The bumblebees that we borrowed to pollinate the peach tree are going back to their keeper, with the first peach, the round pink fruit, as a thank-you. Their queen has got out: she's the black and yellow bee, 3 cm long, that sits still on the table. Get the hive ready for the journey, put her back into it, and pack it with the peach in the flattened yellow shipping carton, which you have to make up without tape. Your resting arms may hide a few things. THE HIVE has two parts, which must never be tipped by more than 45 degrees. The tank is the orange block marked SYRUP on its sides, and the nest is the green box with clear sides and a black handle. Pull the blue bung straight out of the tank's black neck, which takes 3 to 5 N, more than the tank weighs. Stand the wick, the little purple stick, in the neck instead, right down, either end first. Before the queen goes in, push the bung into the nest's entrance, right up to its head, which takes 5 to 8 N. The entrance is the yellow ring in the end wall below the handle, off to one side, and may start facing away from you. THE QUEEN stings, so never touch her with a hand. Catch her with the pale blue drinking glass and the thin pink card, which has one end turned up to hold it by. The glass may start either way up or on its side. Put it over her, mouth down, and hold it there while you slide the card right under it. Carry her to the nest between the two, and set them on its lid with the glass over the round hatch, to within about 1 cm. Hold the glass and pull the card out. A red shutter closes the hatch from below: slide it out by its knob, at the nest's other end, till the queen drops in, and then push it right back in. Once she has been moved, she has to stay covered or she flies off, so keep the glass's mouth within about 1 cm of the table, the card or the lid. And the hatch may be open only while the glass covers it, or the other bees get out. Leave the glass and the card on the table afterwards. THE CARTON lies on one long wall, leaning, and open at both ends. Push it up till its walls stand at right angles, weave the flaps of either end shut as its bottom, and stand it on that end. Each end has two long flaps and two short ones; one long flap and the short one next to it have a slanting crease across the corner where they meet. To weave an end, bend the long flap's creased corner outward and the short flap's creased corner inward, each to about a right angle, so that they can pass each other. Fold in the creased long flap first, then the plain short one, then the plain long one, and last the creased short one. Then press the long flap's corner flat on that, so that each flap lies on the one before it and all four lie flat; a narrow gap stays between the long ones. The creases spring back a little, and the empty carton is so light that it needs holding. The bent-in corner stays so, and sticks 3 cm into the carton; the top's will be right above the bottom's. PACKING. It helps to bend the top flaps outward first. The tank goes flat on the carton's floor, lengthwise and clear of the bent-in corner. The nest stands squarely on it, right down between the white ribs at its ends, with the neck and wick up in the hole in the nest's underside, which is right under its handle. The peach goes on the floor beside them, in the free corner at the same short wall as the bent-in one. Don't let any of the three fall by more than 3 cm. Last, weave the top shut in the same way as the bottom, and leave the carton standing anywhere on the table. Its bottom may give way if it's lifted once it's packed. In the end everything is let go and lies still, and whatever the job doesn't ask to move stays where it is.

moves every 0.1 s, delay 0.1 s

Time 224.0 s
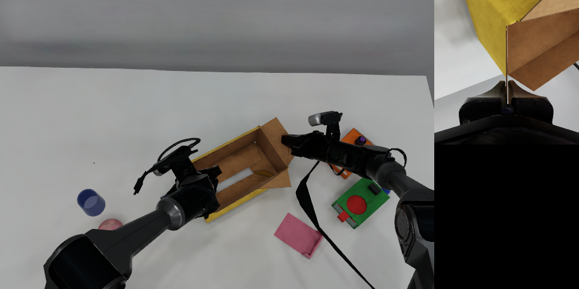C565 R548729364429552547430444457003 L489728335482588544415508449002

R500502498 L500502499
R500501498
R500501498 L500502499500500498519
L500502499500500498519
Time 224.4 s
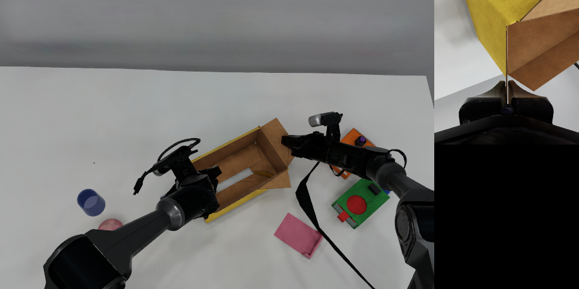C565 R548729364429552548429444457003 L489728335482588544415508449005

L500501499500501498513
hold
L502498501
L502498501
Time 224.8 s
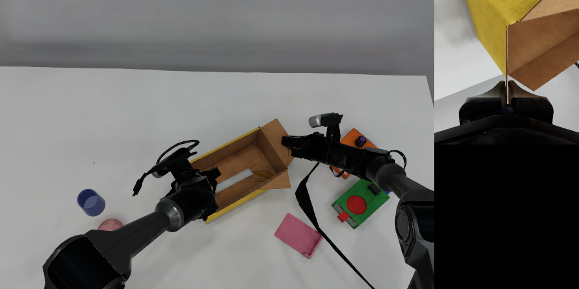C565 R548730364429552548429444457003 L488729335483588543415509448020

hold
hold
L503487493
L505474486
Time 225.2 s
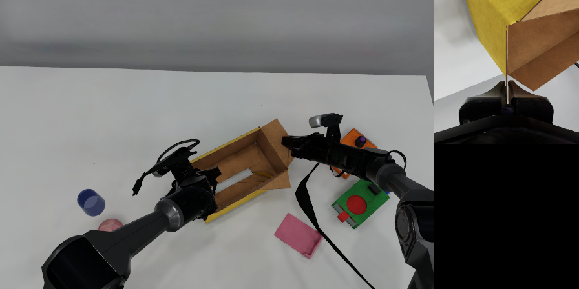C565 R548730363429552548430444457003 L489728335484588544414510449020

L504474486
L509470484501501502500
L513467484501503502500
L514466484502504503500
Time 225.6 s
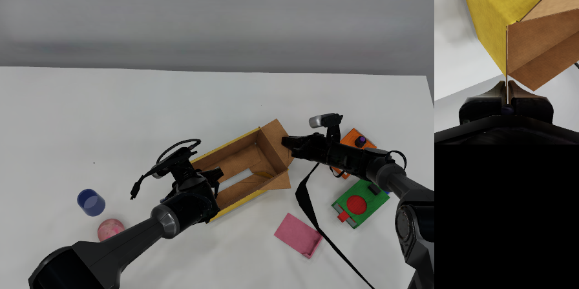C565 R548730363429552548430443457003 L491720331485588545414511450020

L518474492503507504500
L521484499505509505500
L526498511508514507490
L529509521510517509490
